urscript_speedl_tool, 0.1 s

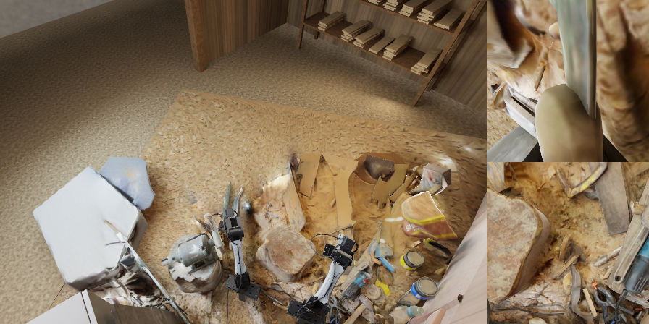R 503 1518 558, 18 88 43, 92 0 -38, 98. L -161 1943 884, -48 87 12, 85 49 -19, 27. Camera 1846, 0 79 61, 100 0 0

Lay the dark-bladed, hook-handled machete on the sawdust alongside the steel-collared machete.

speedl(in_tool([0.000, 0.000, 0.000, 0.00, 0.00, 0.00]), a=5) # right
rq_move(0) # right
speedl(in_tool([-0.007, 0.033, 0.064, 0.03, 0.02, -0.01]), a=5) # left
rq_move(255) # left
